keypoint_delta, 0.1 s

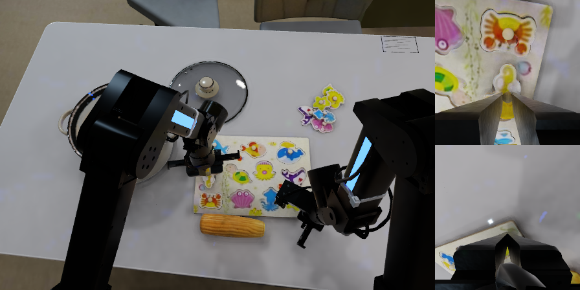R 173 827 241, -10 95 29, -54 19 -82, 0. L -72 817 341, 4 100 0, -100 4 -9, 11. Camera 850, -5 89 46, 100 6 0

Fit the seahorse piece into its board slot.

R503504493504504487504503487 L501501501513500504492500502
